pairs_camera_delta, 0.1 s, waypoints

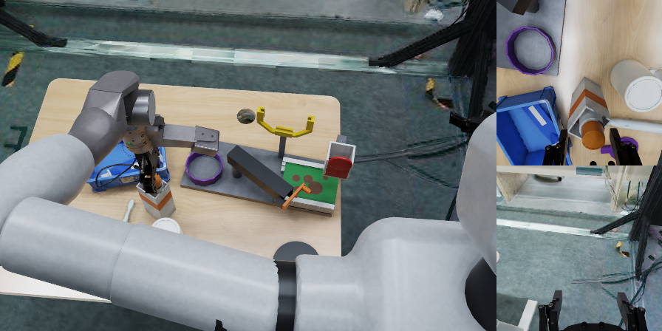R 508 -115 1181, -7 -44 90, 100 -5 5, 70. L -197 23 1076, 1 49 87, -2 87 -49, 53. Camera 1115, 0 -49 -87

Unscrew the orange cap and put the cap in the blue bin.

L: position x=+0 y=+6 z=+6 rotation rx=+0.2 ry=+0.0 rz=+0.4 grip=-5
